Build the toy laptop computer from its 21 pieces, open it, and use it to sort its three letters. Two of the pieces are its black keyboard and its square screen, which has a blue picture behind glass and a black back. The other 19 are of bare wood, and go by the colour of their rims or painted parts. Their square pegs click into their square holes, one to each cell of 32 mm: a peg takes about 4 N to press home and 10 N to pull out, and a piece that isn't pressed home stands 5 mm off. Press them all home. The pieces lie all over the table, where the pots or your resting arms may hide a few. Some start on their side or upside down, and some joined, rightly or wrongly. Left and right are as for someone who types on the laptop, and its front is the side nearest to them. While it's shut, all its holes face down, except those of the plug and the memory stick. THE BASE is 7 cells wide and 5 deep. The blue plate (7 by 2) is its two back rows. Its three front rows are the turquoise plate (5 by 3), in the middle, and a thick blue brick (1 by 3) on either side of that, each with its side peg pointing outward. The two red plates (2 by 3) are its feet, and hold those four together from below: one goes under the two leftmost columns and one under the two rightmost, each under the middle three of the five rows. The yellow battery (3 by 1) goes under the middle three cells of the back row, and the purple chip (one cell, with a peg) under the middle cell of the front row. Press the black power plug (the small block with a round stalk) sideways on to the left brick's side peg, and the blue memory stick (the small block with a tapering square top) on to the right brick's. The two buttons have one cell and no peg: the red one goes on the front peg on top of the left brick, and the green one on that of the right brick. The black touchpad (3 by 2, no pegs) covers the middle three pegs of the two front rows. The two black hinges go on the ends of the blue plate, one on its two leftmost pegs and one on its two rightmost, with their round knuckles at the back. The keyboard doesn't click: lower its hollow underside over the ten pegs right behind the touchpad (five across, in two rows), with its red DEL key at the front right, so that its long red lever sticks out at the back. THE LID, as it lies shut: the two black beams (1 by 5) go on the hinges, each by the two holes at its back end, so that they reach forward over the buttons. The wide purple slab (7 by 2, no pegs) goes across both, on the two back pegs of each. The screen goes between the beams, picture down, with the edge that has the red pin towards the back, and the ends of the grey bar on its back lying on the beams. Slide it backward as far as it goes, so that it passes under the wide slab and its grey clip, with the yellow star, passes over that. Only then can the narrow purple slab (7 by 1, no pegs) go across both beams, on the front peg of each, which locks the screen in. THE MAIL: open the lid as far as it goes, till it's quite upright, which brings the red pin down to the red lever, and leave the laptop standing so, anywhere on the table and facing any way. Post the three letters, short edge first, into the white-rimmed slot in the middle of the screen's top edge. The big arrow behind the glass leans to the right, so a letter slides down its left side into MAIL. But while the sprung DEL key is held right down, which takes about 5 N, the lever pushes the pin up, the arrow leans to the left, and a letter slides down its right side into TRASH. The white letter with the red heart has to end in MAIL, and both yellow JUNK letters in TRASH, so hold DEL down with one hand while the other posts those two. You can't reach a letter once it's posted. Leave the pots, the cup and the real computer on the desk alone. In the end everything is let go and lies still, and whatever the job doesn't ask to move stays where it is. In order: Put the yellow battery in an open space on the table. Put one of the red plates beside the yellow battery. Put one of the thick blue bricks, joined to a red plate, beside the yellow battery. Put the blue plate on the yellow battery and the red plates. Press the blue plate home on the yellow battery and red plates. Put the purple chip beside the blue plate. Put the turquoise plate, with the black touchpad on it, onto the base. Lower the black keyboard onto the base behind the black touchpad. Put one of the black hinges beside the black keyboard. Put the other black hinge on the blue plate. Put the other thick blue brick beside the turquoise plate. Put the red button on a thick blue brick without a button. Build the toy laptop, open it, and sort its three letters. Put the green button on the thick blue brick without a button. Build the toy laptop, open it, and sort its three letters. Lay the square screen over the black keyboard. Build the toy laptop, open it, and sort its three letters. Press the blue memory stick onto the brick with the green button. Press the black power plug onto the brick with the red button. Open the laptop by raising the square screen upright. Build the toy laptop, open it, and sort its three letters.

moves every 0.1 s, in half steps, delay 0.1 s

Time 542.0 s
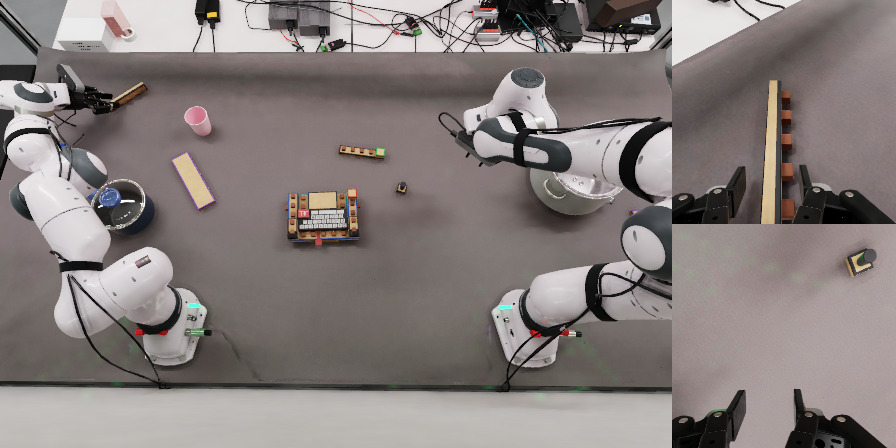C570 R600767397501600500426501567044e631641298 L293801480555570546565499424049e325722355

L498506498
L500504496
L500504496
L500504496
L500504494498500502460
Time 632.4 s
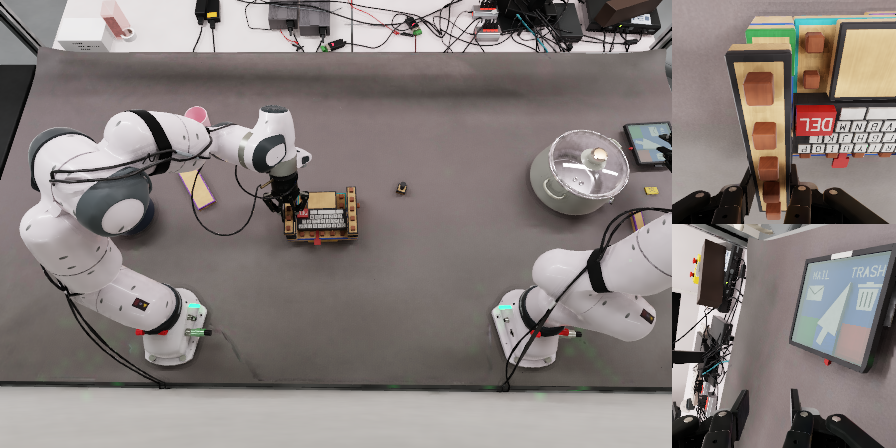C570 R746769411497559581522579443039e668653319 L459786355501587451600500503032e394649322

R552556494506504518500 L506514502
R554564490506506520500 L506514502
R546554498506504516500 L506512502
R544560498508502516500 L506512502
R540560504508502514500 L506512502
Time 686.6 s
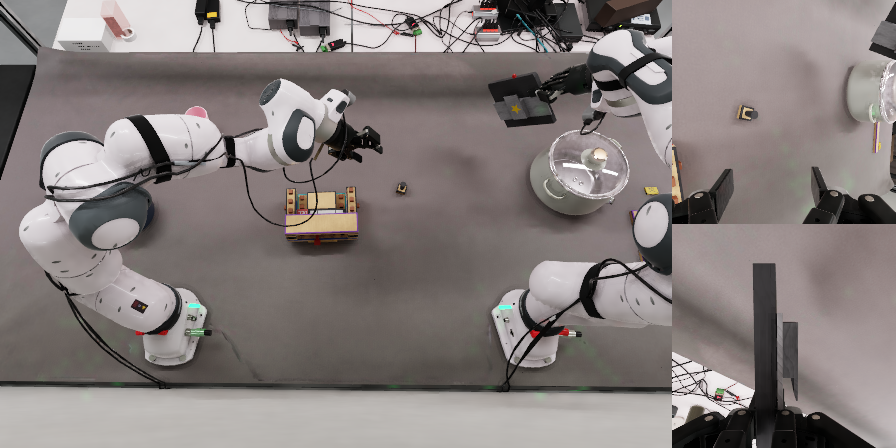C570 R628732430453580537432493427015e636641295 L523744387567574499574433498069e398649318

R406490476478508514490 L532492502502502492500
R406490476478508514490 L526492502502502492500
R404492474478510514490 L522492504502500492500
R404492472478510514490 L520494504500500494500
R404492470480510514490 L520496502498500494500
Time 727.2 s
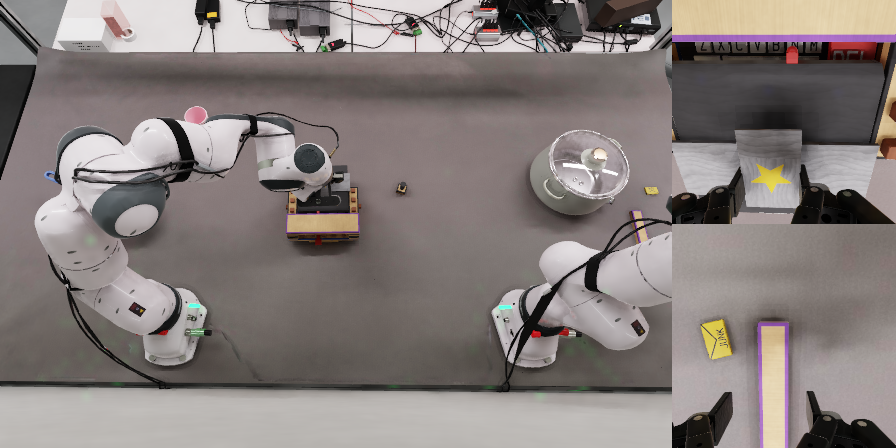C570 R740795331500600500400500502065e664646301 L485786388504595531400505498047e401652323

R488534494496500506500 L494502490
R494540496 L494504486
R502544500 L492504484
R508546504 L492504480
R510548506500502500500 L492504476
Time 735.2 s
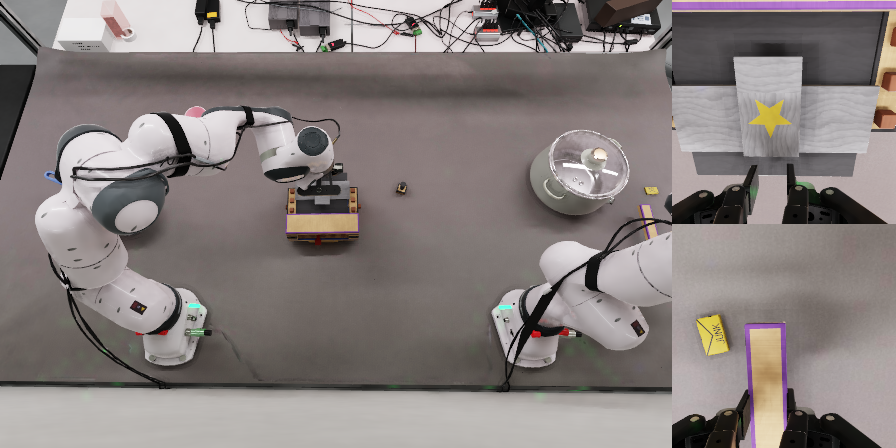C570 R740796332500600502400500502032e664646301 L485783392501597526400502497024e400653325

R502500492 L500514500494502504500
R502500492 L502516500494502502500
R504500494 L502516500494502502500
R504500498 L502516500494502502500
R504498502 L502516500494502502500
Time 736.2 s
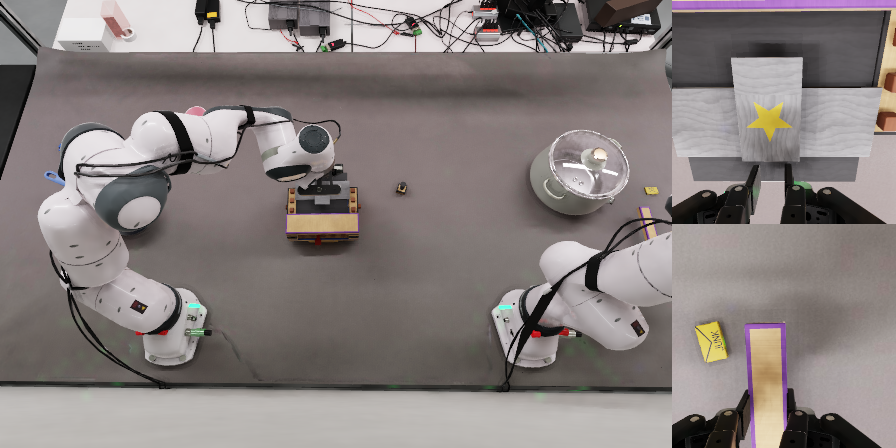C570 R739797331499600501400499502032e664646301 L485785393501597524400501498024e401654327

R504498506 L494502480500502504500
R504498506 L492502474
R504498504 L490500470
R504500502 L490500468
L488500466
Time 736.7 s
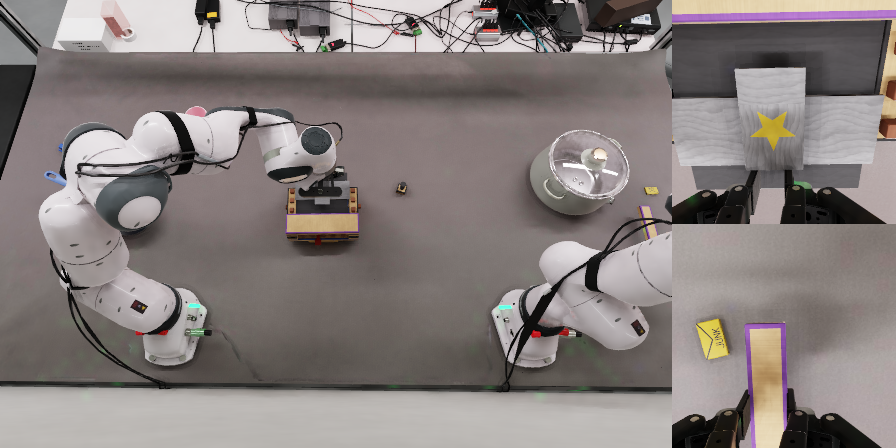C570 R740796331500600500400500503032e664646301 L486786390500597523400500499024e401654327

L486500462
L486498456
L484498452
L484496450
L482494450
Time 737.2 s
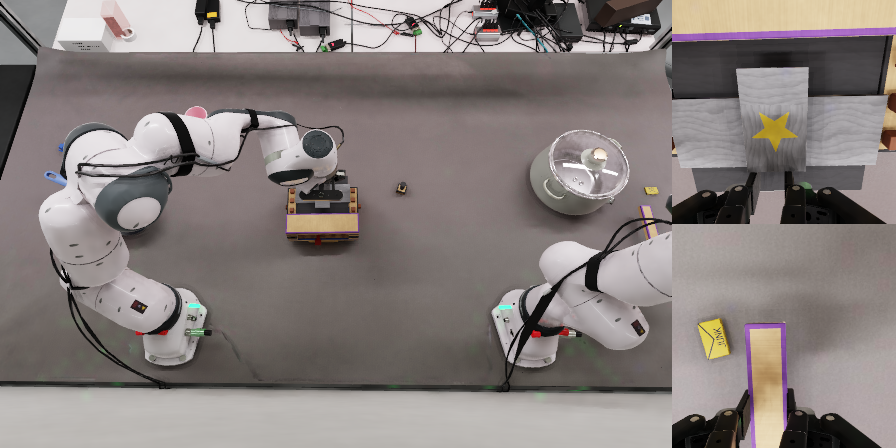C570 R740796331500600500400500503032e664646301 L486787387500598522400500500024e401654326

L482492450
L482492450
L482492452
L482492456
L482492458
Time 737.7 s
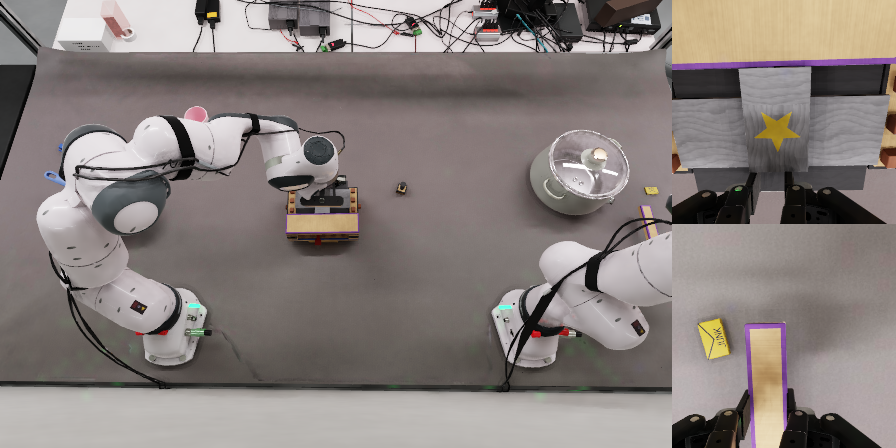C570 R740796331500600500400500503032e664646301 L487787383500598522400500500024e401653325

L482492460
L482492460
L482492462
L482492464504496498500
L484492468504496498500
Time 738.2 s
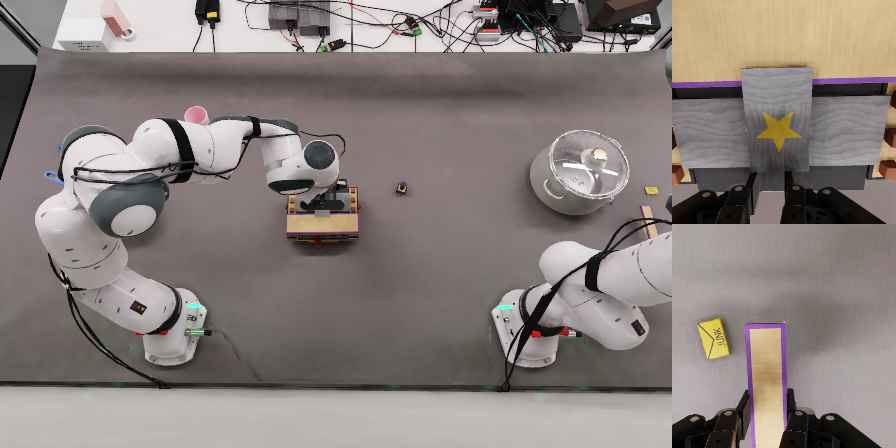C570 R740796331499600500400499503032e664646301 L487787380500598521400500500024e401653324

L484492470504496498500
L484492474504496498500
L484492476504496498500
L484492476504498498500
L484492476504498498500
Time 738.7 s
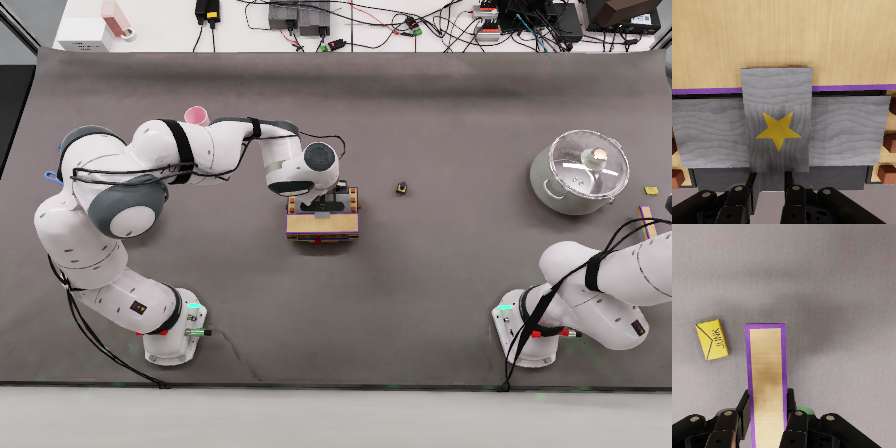C570 R740796331499600500400499503032e664646302 L487787379500598521400500499024e401652323

L484492478
L486494482
L486494486
L488496488
L490496492
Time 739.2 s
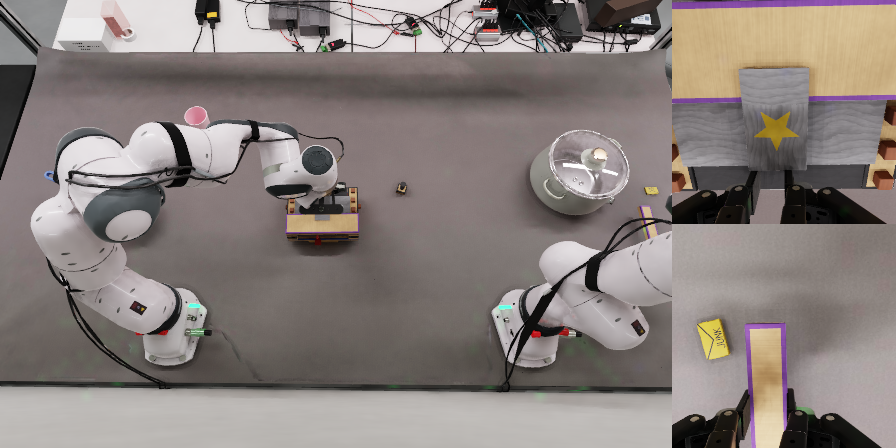C570 R740796331499600500400499503032e664646302 L486786377500597522400500499024e400651321

L490498492
L490498492
L490498492
L490498492
L490498492
L492498492
L492500492
L494502494
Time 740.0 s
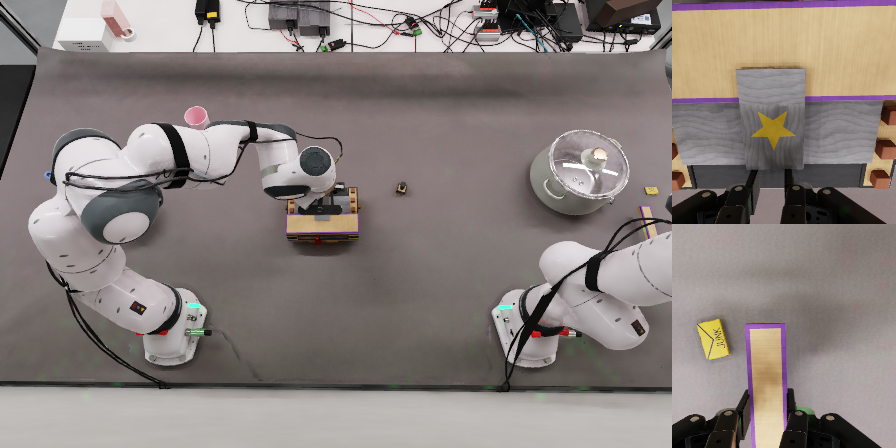C570 R740796331499600500400499503032e665646302 L485785377500597523400501499024e400651320

L498502496
L498504496
L500504498
L500504498
L500504498
L500504498
L500504498
L500504498
L500504498
L500504498
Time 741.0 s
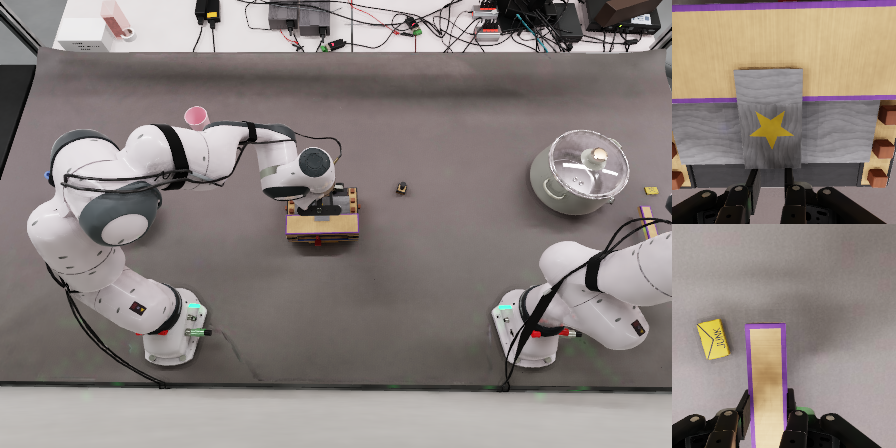C570 R740796331499600500400499503032e664646301 L485785377500597523400501498024e400650319

R514452508504498492490 L506472510506500498500
R528406518508494486490 L510442524510498496500
R522360522508484484490 L498416536510496496540
R506326520508472486490 L484396548510494496540
R484360510504476494490 L478414542508494498539
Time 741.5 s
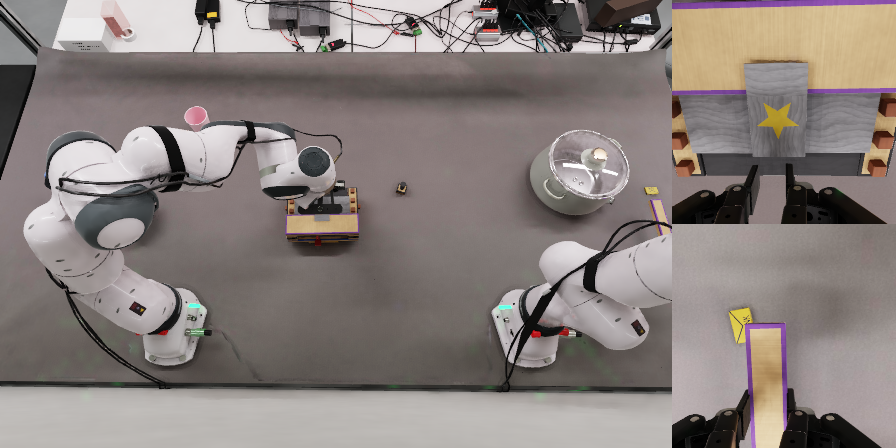C570 R746784335507600503400507497032e658644298 L486779379502596526400503497040e398649317

R466378510502472498490 L458430548504494500525
R456400512500466500490 L444448548500490502511
R452416516498462502490 L438458552496490502500
R442422524498460504490 L432460564496486500500
R436424528496460504490 L428460572498484496500
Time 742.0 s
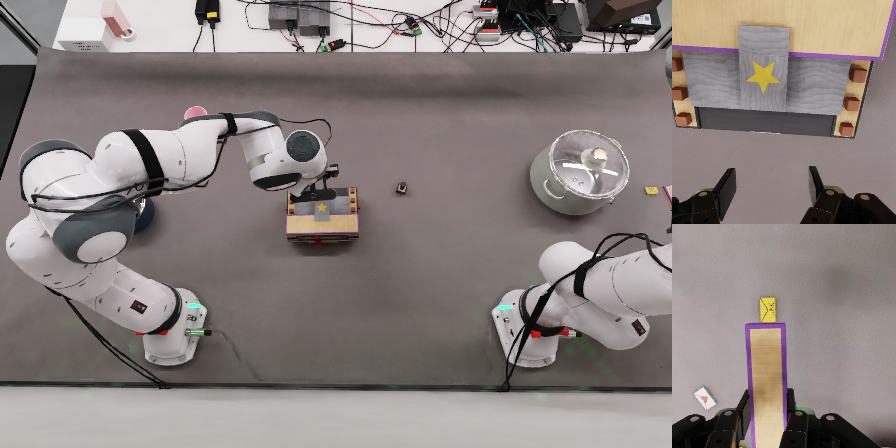C570 R743765337508600504403509478032e644641289 L478770385501596527401504489065e393645311

R436426530496460504490 L428462576498482496500
R432434532496458504490 L426462578500482494500
R430440534496458504490 L426462578500480492500
R428446534496458506490 L428464578500480492500
R426452536496458504490 L428466578502480490500
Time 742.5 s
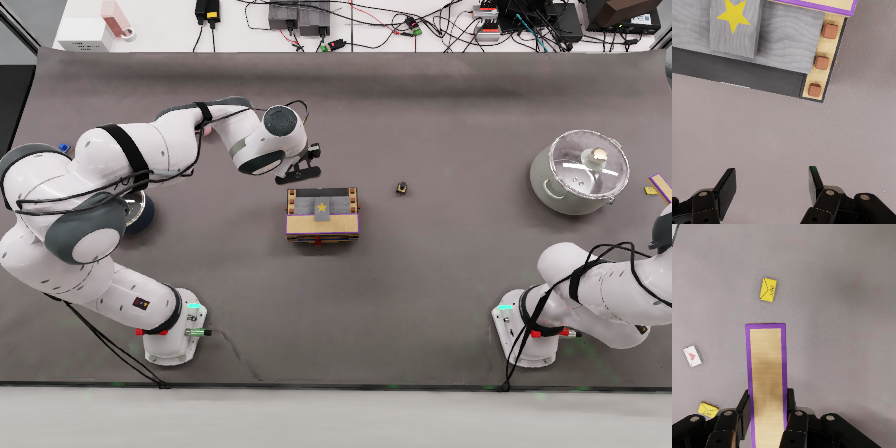C570 R734755343506600503411507455032e637640284 L465765397500596526404507475065e389644310

R426454536496458504490 L430466580502480490500
R426456536496458504490 L430468578502480488500
R422460538496458504490 L428470578502480488500
R422462540498458504490 L426470578502480488500
R422462540498458502490 L426470576504480490500
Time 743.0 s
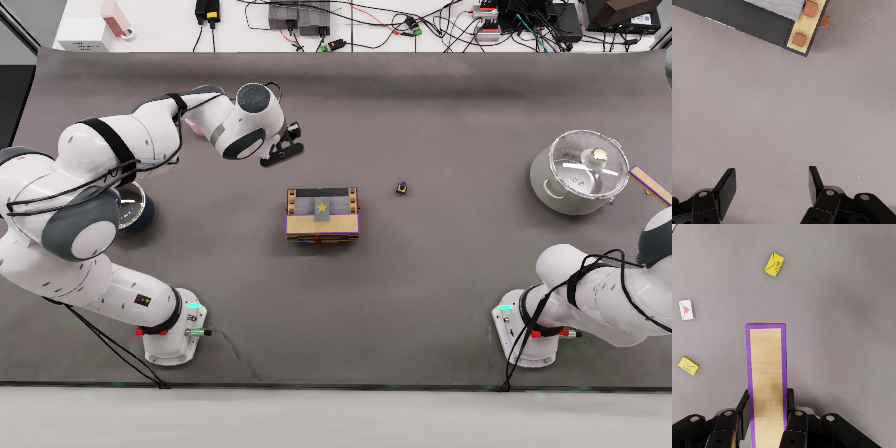C570 R723749351504600502425504434032e632641281 L452762409502596527409513460065e386643309

R418464542498458502490 L424472576504480490500
R414466544498458504490 L424472576504480488500
R412468544498458504490 L424472574502480488500
R408472544500458504490 L422472574504480488500
R406472544500458504490 L420472576504480488500
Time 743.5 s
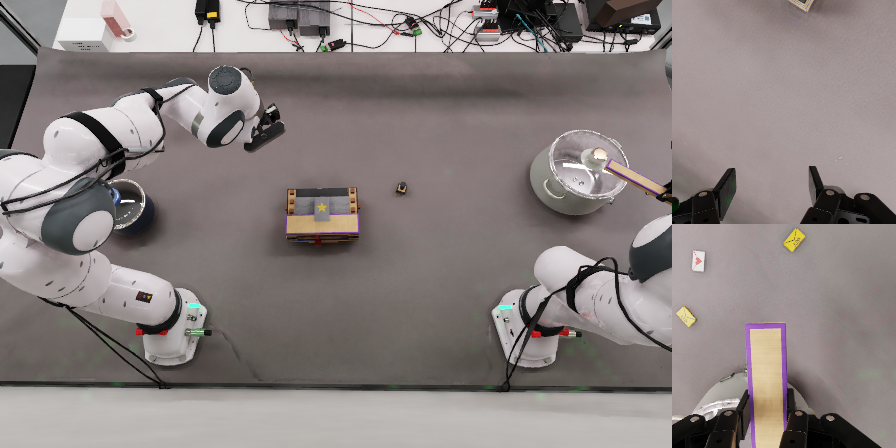C570 R711745361504600501443503418032e629641278 L438760420503596528418518446065e383643310

R404474542500460506490 L422472574504480488500
R400478540500460506490 L420472574504478490500
R396480540500458508490 L418472574504478490500
R396482538500460508490 L420470574504478488500
R394484536502460508490 L418472574502478488500
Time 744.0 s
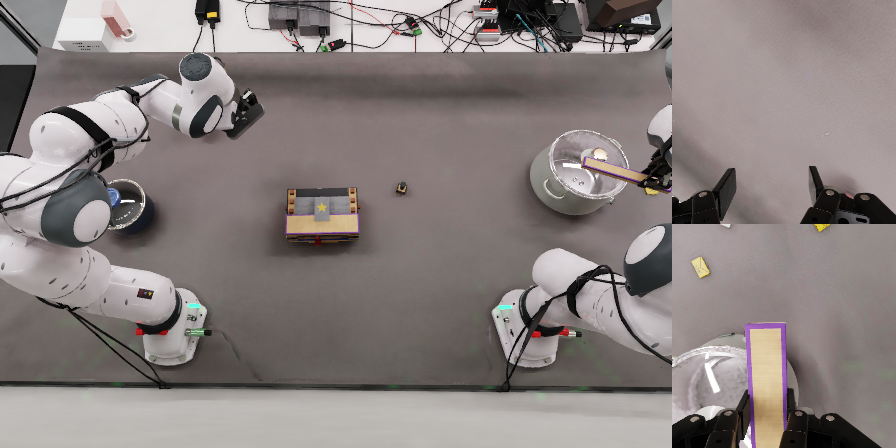C570 R698743369504600499465501406032e628641276 L423758429504595529429524434065e380643311

R392484534502458508490 L416474574502478488500
R394486530502460510490 L416476574502478488500
R392488526500458510490 L414480574502478488500
R392490524500458510490 L414482572502478488500
R396490522500460508490 L416486572502478488500
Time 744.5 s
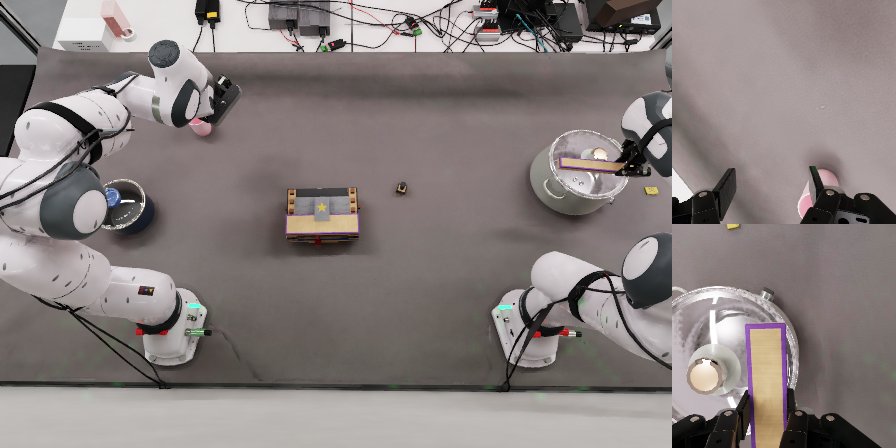C570 R683743377504600499490499401032e628642275 L407754437506595531444529423065e378643312

R394492522502460508490 L412490572502478488500
R392492520500460508490 L410492572502478488500
R394492518500460510490 L412494572502480488500
R392494516500460510490 L408496572502478488500
R392494516500458510490 L406498570502478488500
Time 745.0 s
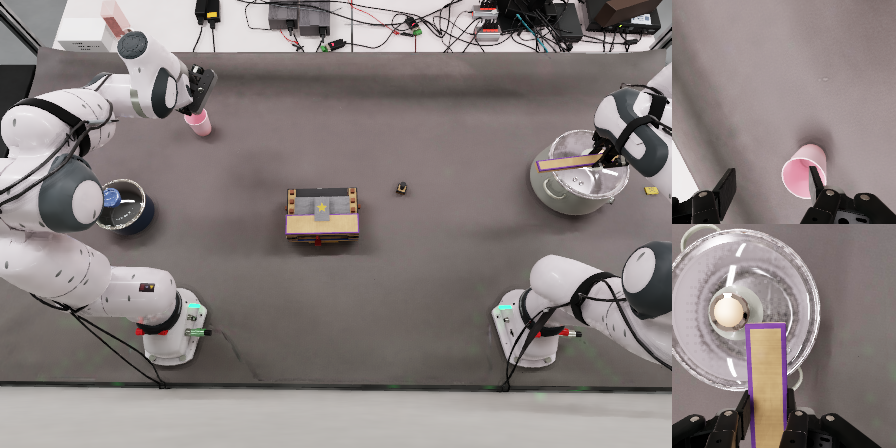C570 R668743383504600499514499401032e628642274 L391753443507594533460533414065e375643314

R394494516500460508490 L408498568502478488500
R392496516500460508490 L406498564502478488500
R390496516500458508490 L402498562502478486500
R394496516500460510490 L404500560502478486500
R394498518498460510490 L400500556502478486500
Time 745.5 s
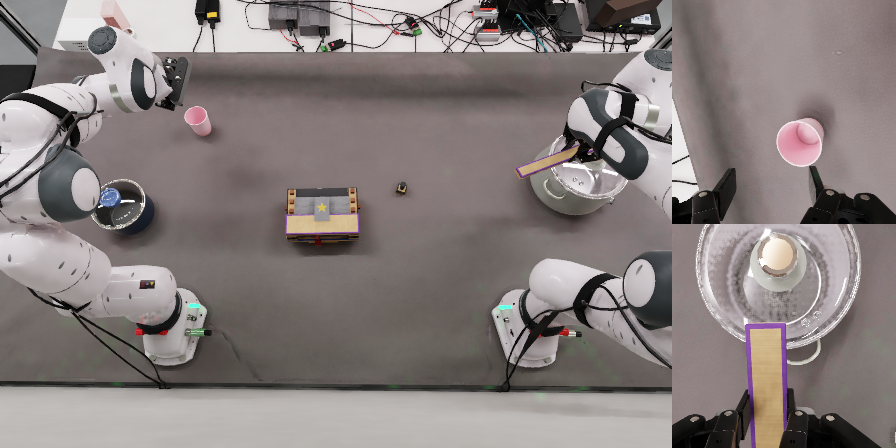C570 R651743387504600499538498408032e629642274 L375752448509593535479536409065e372644316

R392498518498458510490 L398502552500478488500
R394500520498460510490 L402502550500480488500
R392502518498460510490 L398502546500478486500
R390504516498458510490 L398504544498478486500
R394504516498460510490 L398504540498480486500
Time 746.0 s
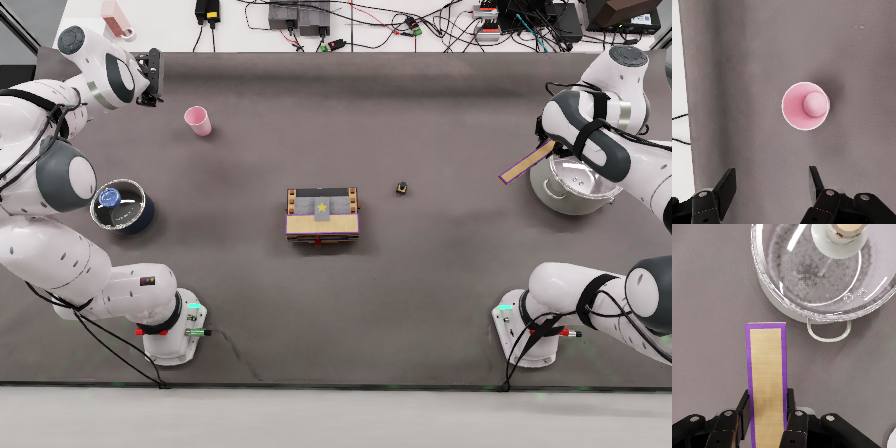C570 R635743390504600499560497420032e629642275 L358752451510592537498537407065e369645319

R392504514498460510490 L396506536498480486500
R392506512498460510490 L396506534498478484500
R394506510498460510490 L398508532498480486500
R392506508498460510490 L396510528498480486500
R390506506498458510490 L394510526498478484500
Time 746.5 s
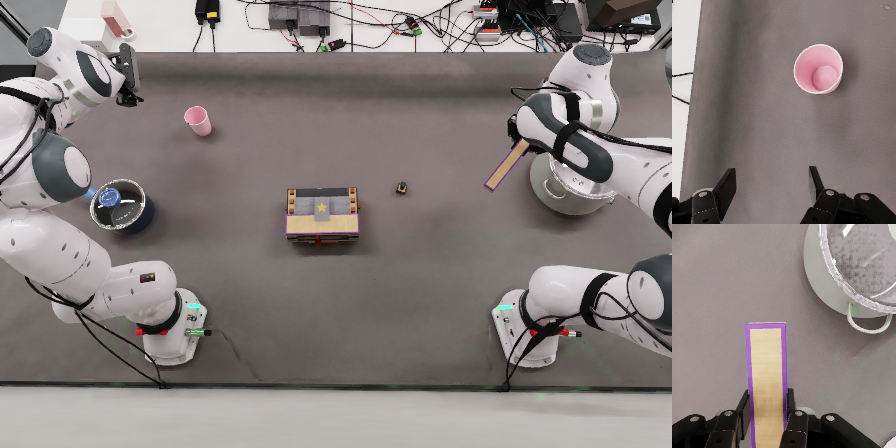C570 R619745392504600499578497437032e630641278 L340753451511592538517536408065e365647322

R392506506498460510490 L398510524500478484500
R390508504496460510490 L394512522500478484500
R390510502496460510490 L394512520498478484500
R392510502496460510490 L396514518498480484500
R390512502496460510490 L394514516498478484500
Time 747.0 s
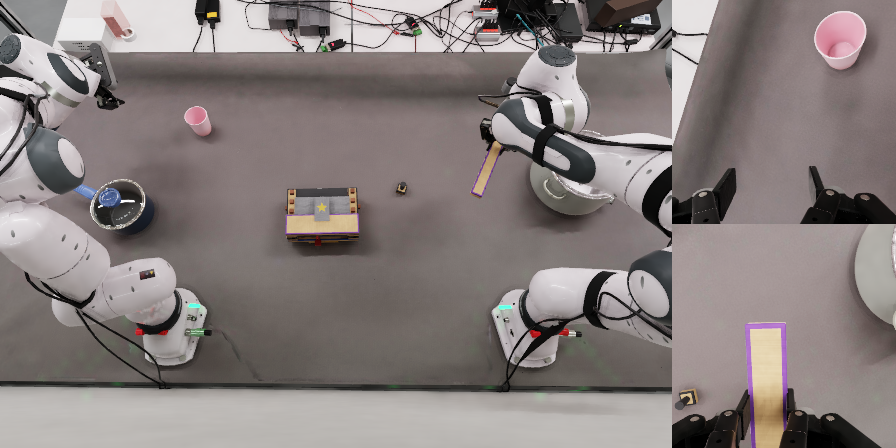C570 R603746392503600500591497458032e630641282 L323755450512591539535533412065e360649325

R388512500496460510490 L392516512498476484500
R390512500496460510490 L394518510498476484500
R388512498496460510490 L394520508498478482500
R388512498496460510490 L394522506500478482500
R390512496494460508490 L394522504500478482500
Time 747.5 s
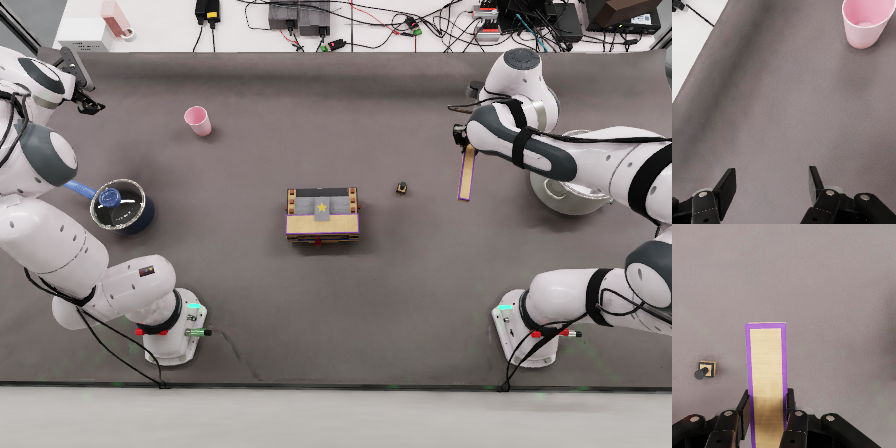C570 R586749393502600500598498481032e629641289 L307758446514591540551528419065e355651327

R392512496494460508490 L394524502498478484500
R400512498496462508490 L400524502498480484500
R410512500496466506490 L410522504500482486500
R424510500498470506490 L422520508500486486500
R446506500498478504490 L442516512500490490500
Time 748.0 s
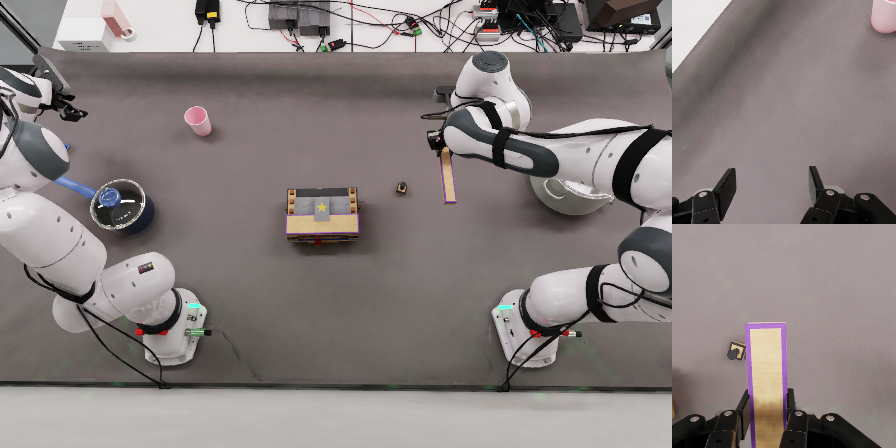C570 R569751392499600498600501502032e627641296 L292762442515590540564522427065e350654329

R456502498500478502490 L450510510500492490500
R464500494500480500490 L456506510502492490500
R464500492500480500490 L458504506502492490500
R466500492500480500490 L460504504502494490500
R468500492500482500490 L460504504502496490500
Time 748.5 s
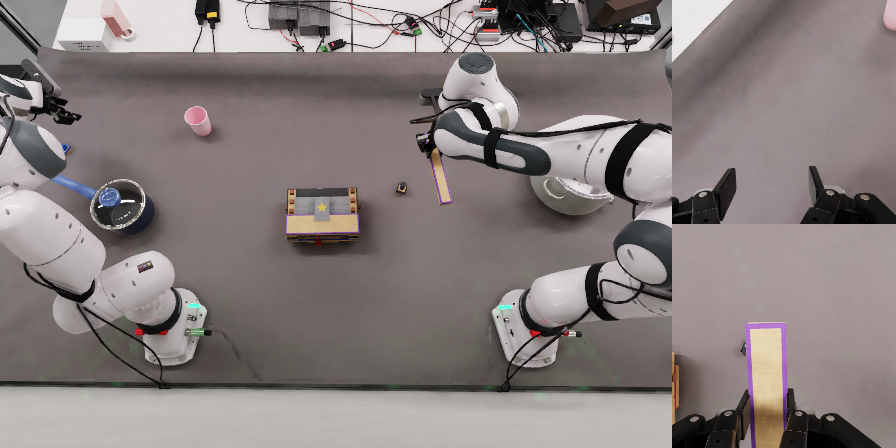C570 R564752392499600498599501513032e626642299 L287763440516590541569519431065e347655330

R470500492502482500490 L462504506502496492500
R470500492502482500490 L462504506502496492500
R470500492502484500490 L464504508502496492500
R476500494500488500490 L468504512502498492500
R482500496500490500490 L472504514502500494500
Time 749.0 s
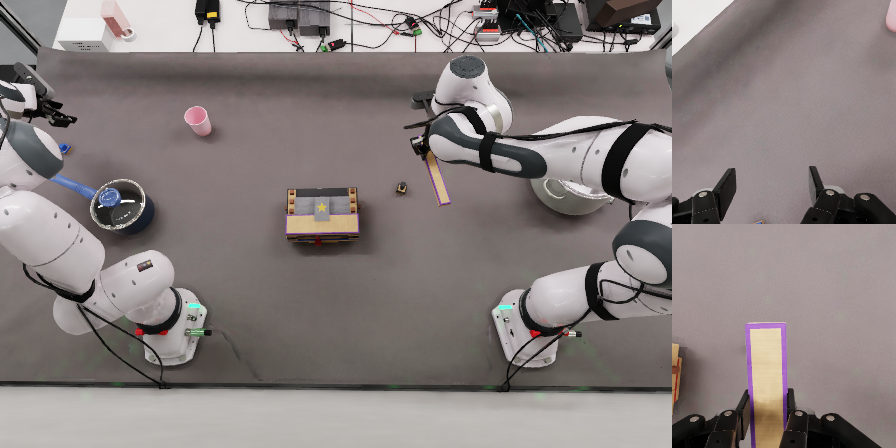C570 R561752391500600500598500520032e626642299 L285763437517589541572517433065e347655329

R486500498498492500490 L474504518
R488500498 L476504520
R488498498 L476504520
R488498496 L476504520
R490498496 L476504520
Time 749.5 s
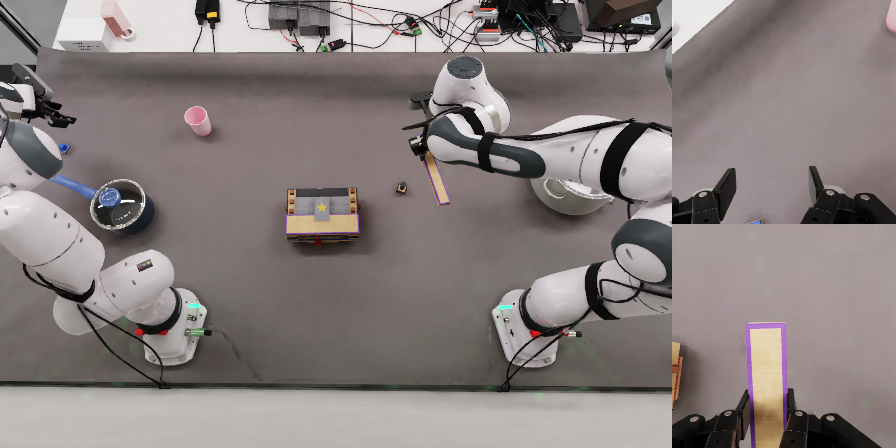C570 R560752391500600500598500521032e625642300 L284763437518589541573516433065e346656330

R490498494 L476502520
R490498494 L478496518
R490498494 L486490516
R490498494 L496486512
R492498494 L502486508
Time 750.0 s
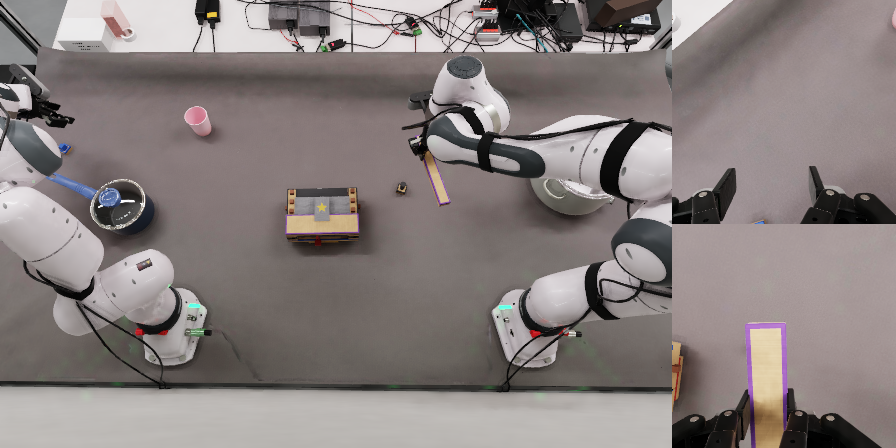C570 R559752391500600500597500522032e625642300 L281765439519589541573515434065e343658332

R494498496 L504486504
R498498496 L504486504
L504486502
R502500496 L504486502
R502500496 L504486502
R502500496 L504486502
R502500496 L504486502
R502498496 L504488502
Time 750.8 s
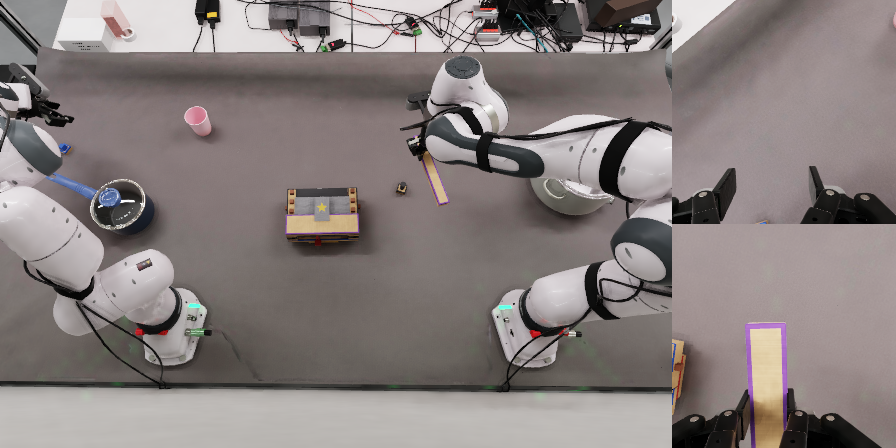C570 R559752391500600500597500524032e625642300 L281765440519589541573515433065e343659332

R502498496 L504490500
R502498496 L504492498
L502492496
L502492496
L502492496
L504492496
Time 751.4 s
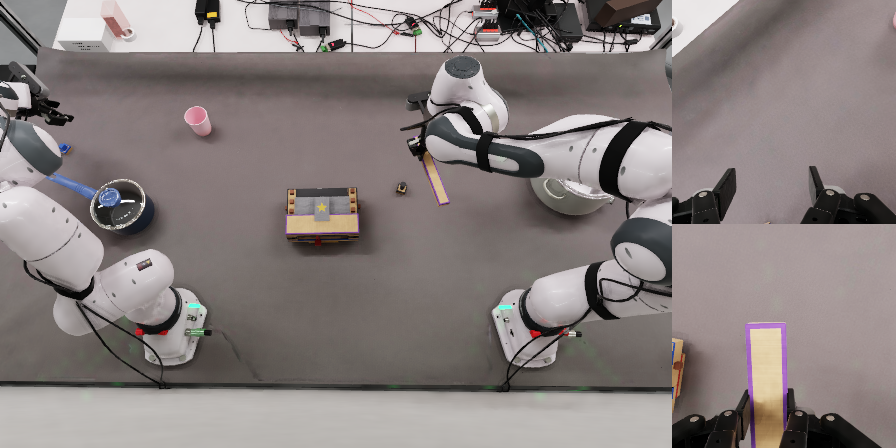C570 R559752391500600499597500524032e625642300 L281764440519589542573516433065e343659332

L504494496
L504494496
L504494496
L504494496
L502494496
R470506502500492502490 L478510488498494498500
R440510502498482504490 L454526478498488496500
R412516504498474506490 L432544472496484492500
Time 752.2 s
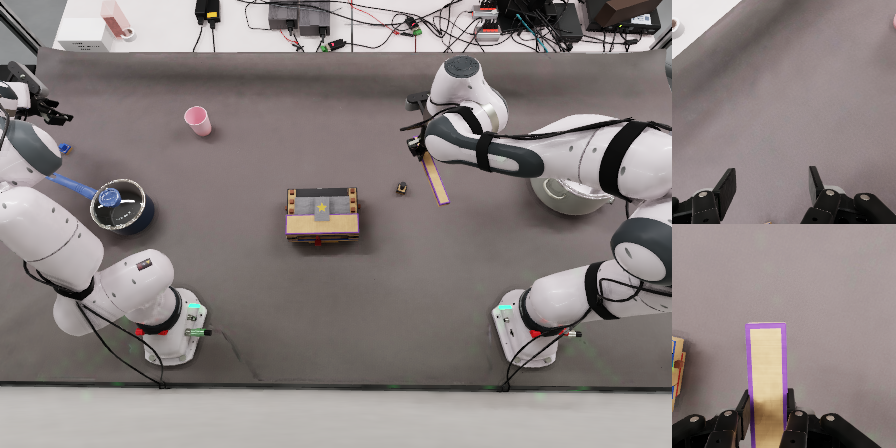C570 R557752390500600499596501527032e625642302 L279764439519589542574516434065e342659332

R418518508498476504490 L436548476494486492500
R418522512498474504490 L432560478494484492500
R418524514500472504490 L430566480494484490500
R414522512500468504490 L428572478494482488500
R426518512500474504490 L438562482494484490500
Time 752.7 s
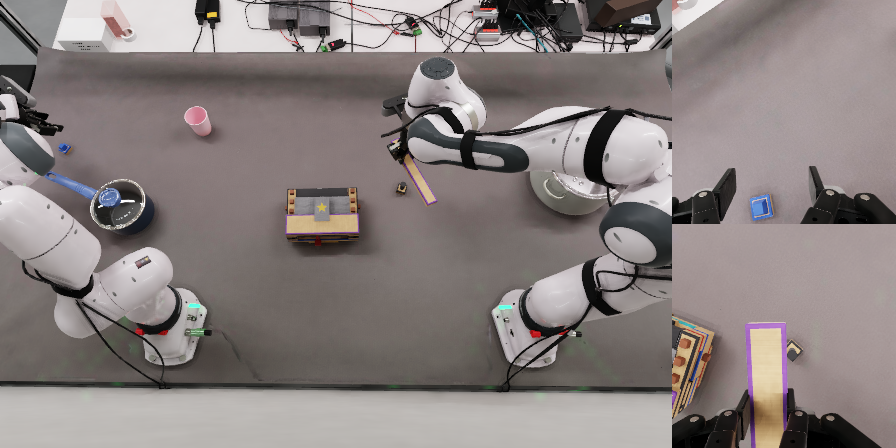C570 R542754390498600497590504543032e622645310 L268772433520588543580510441065e337663333

R422518510502472504490 L440568480492484490500
R422518508502470502490 L444572478492482488500
R416518506502468502490 L444580474492482486500
R426516504502474502490 L452572478492484488500
R420518502500470502490 L454576482494484490500
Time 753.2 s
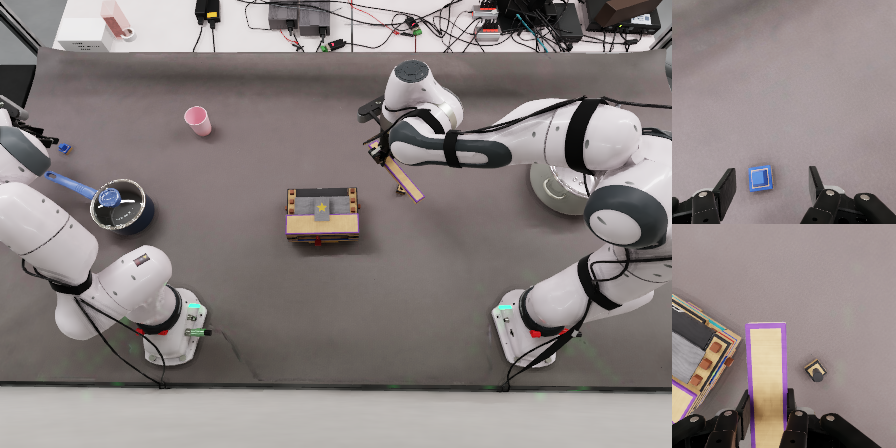C570 R528757389496600497581505559032e618649319 L259783427522588543586503448065e330669335

R416518500500466502490 L456576486496484490500
R412518500500464502490 L460576490496484492500
R404522498502462502490 L466564498496488494500
R400524498502462502490 L474550506498492498500
R402524496500462502490 L480536514500494500500
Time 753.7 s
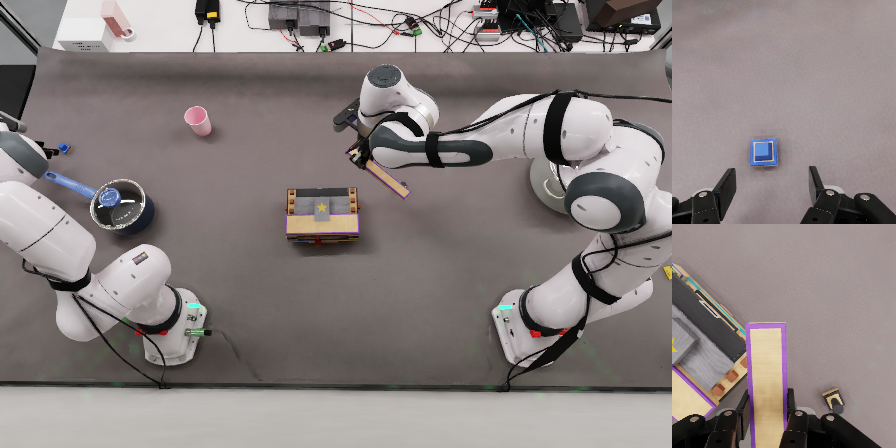C570 R513759388496600497565505575032e611655327 L254793424524587544589499454065e325675336

R400526496500462502490 L486524516
R398526498500460502490 L488518516
R402526498502462502490 L488516512
R400530500502462502490 L488516510
R398534500502462504490 L490518508
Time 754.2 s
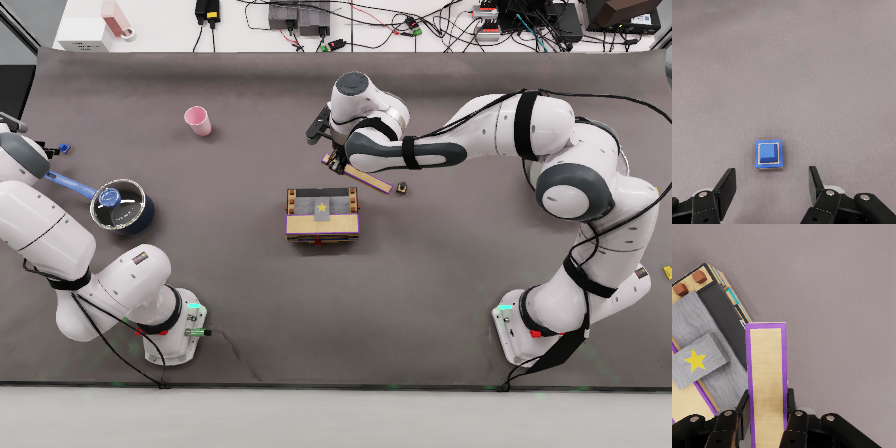C570 R497763387496600497545504589032e602664334 L253794425524586545589499455065e324677337

R398534500500462504490 L490520506
R402542494500460502490 L490520506
R408548488502458498490 L490520506
R422546486502464498490 L490520506
R438544480502468496490 L490520506
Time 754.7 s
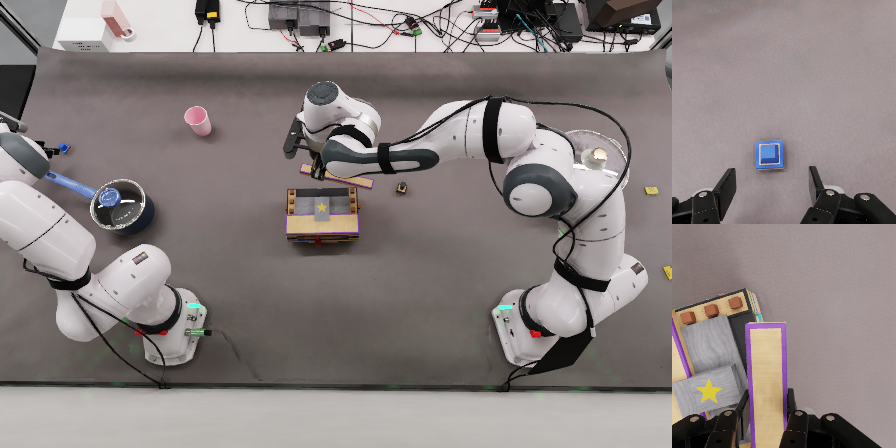C570 R482770384497600497521504598032e592675338 L253793425524586545589499455065e324678337

R454540480502472496490 L490520506
R466532482502476496490 L490520506
R472526484504480496490 L492514504
R476522486504484496490 L494508504
R482516490504488498490 L496502502
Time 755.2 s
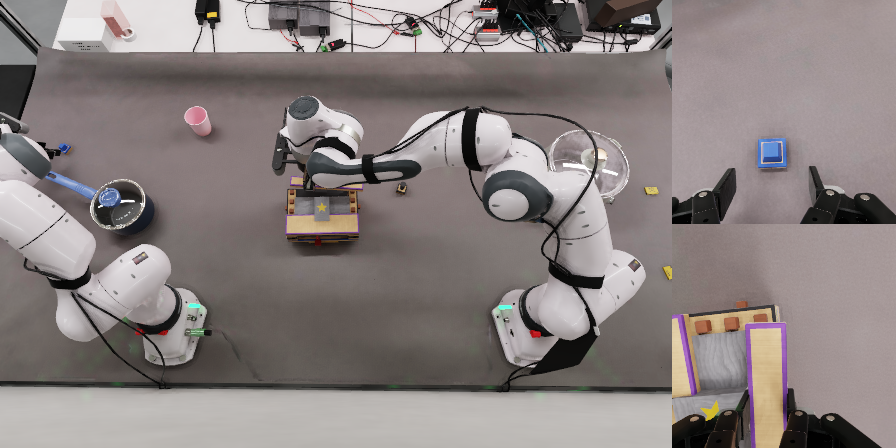C570 R476776380500600497507503600032e586683339 L252796426523587544589499455065e323679338

R484516492504490498490
R486518496504492498490
R486520496504492498490
R486518496504492498490
R486516498504494500490
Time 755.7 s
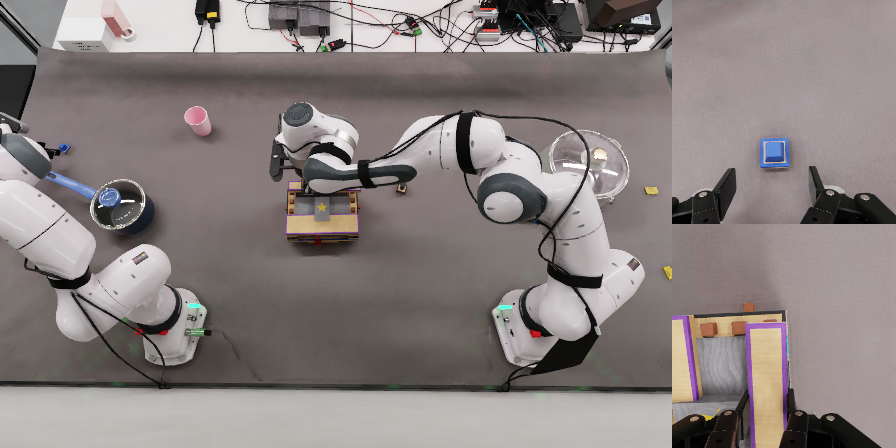C570 R475778379501600497502503600032e584685338 L252796426523587545590499456065e323679338

R486512502506496502490
R488508504
R488506506
R488506504
R488504504
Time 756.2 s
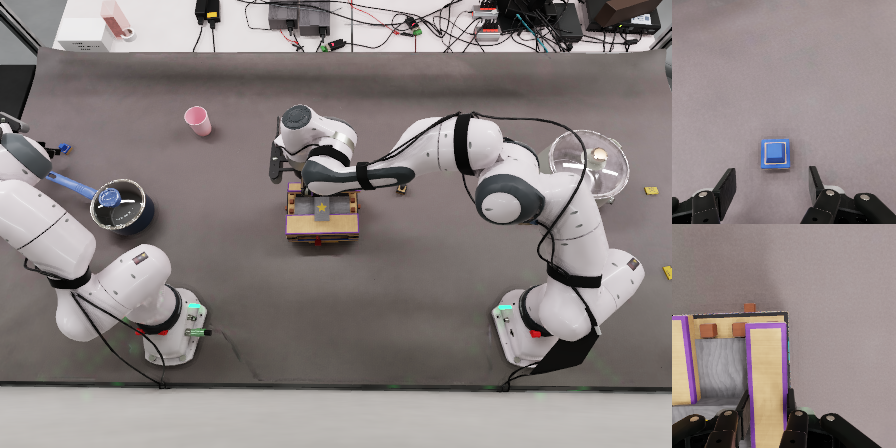C570 R475779379502600498501502600032e583685338 L251796426522587544590499456065e323679338

R486504502
R486504502
R486506502
R488506502
R488506502
R488506502
R488506502
R488506502
R488506502
R490506500
R494504500
R496502502
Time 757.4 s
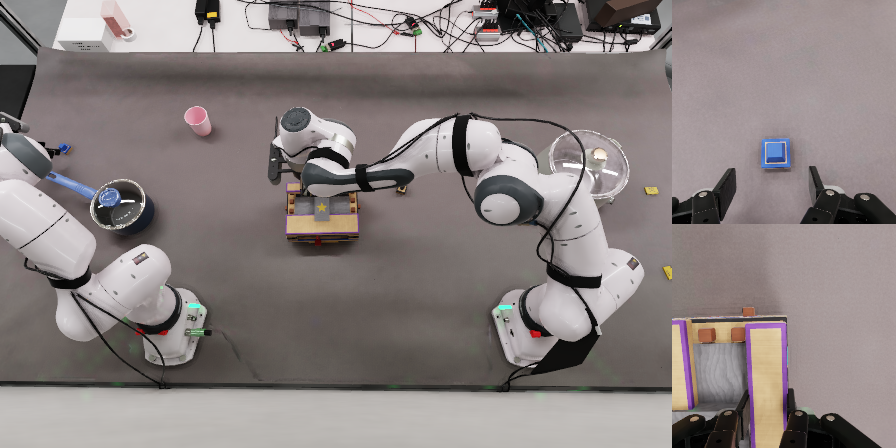C570 R473780379501600500500500600032e583686338 L252796426522587544590499456065e323680338

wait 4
R498506500498500500490 L506512502
R496512498 L510526506
R496514498 L510534512498498500500
R496514500 L508540520
R496510500 L502540526500496502500
R496508502 L500540530502494502500
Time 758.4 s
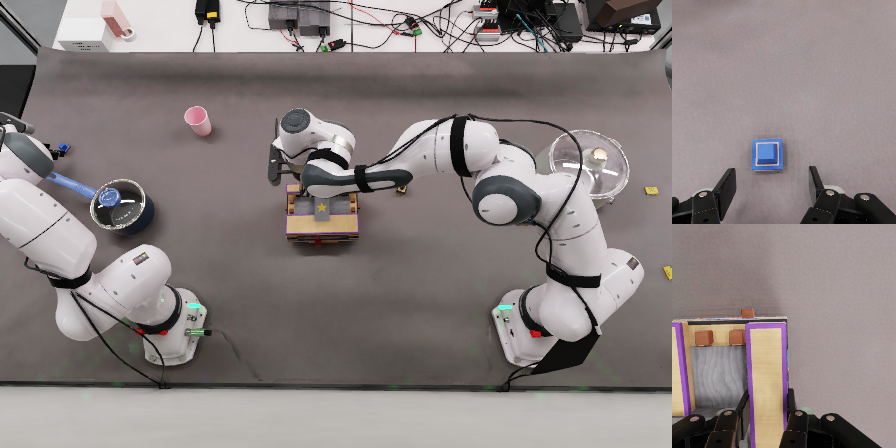C570 R473782379501600499500501600032e583687338 L254800426522588543590498456065e324680339

R498506500 L496536532504494500500
R498504500 L496530532506496500500
L492522530506496500500
R498504500 L490516530506496500500
R498504500 L490514532506498500500
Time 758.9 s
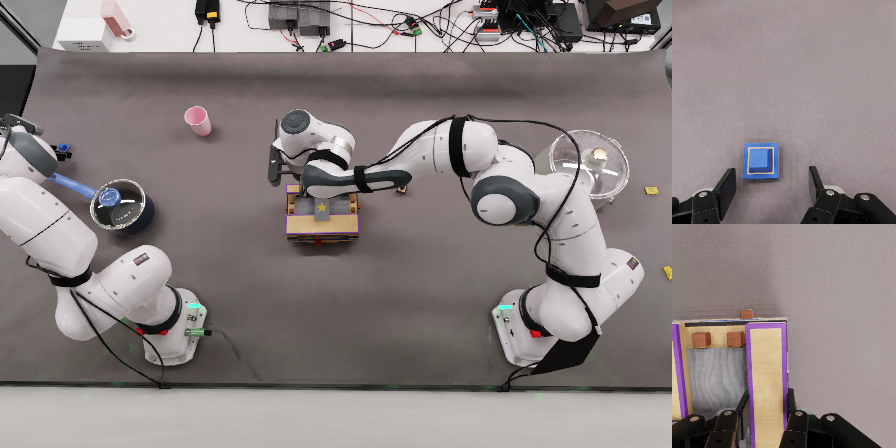C570 R473783379501600499500501600032e582688338 L256805428521588542590498457065e324682341

R498506500 L488510532506498500500
R498508500 L488510532506498500500
R498508500 L488510530506496500500
R498508500 L488508526506496500500
R498506500 L488508526506496500500
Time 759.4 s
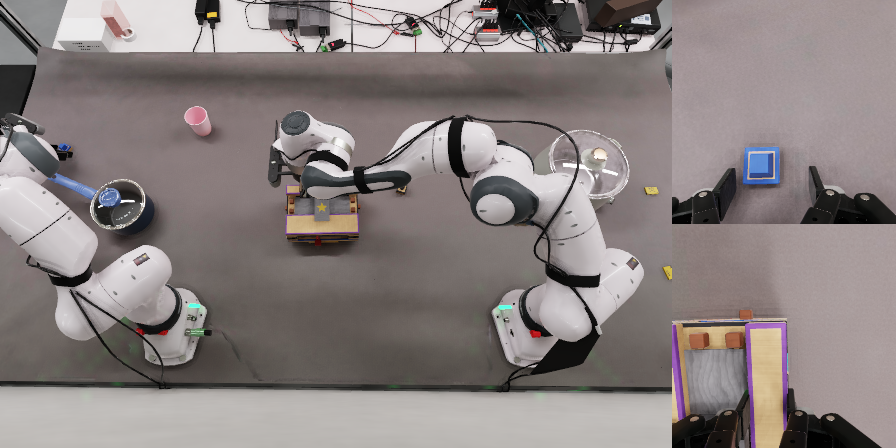C570 R473784379501600499500501600032e582688339 L256805429521588542590499457065e324683342

R500506500 L488508524506496500500
R500506500 L488508524506498500500
R500506500 L488508524506498500500
R500508500 L488508524506498500500
R498508500 L488508524506498500500
R498508500 L488508524506498500500
R498508500 L490508522506498500500
